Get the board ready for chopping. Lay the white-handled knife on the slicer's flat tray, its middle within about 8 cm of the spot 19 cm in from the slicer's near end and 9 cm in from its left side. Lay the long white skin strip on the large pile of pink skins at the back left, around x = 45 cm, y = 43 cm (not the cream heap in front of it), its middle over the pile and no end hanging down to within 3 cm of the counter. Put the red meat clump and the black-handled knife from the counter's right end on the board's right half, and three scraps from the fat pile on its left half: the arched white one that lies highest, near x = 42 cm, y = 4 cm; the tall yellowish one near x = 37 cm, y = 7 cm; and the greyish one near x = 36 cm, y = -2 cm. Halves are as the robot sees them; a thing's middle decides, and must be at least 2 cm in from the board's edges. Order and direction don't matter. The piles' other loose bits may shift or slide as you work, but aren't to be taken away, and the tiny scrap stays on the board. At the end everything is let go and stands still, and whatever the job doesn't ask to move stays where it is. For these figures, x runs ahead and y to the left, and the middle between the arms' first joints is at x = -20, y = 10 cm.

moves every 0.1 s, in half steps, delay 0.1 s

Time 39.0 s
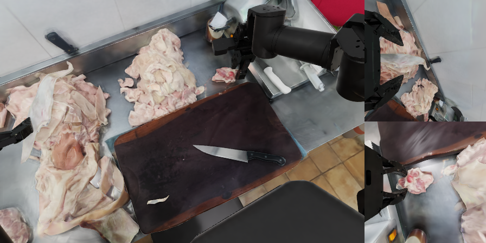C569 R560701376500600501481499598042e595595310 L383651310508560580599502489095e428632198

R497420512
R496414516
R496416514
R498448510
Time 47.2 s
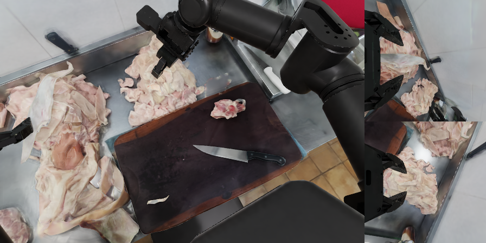C569 R486670360477594525561495579064e563588310 L383651310508560580599502489095e428632198

R497504503500500500485
R496504505502500501494
R498506506
R499508502
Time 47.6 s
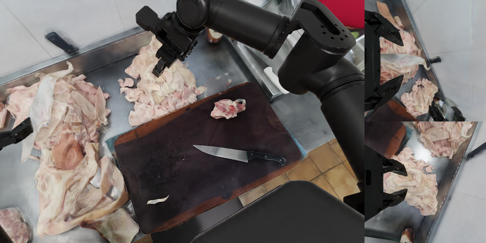C569 R485671361476594525561495579047e562588309 L383651310508560580599502489095e428632198

R497508501
R497508503
R497508503
R499508502
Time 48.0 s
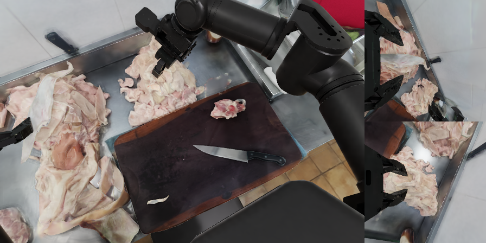C569 R485672361476594525561495579047e561588309 L383651310508560580599502489095e428632198

R499510502
R499510502
R499510502
R498508504
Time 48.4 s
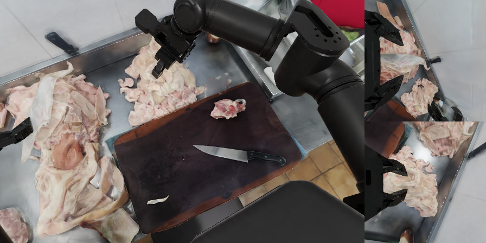C569 R484674361476594525561495579047e560589309 L383651310508560580599502489095e428632198

R500508504e492492499
R498508504
R501504507
R500502506
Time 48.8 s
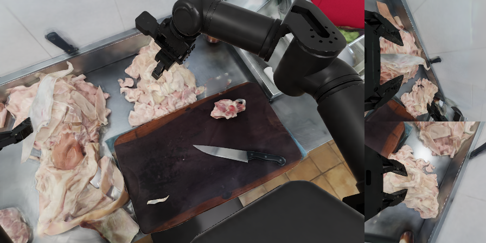C569 R484676361477594524561495579047e559588308 L383651310508560580599502489095e428632198

R500500504
hold
hold
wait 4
R499498502500500500460
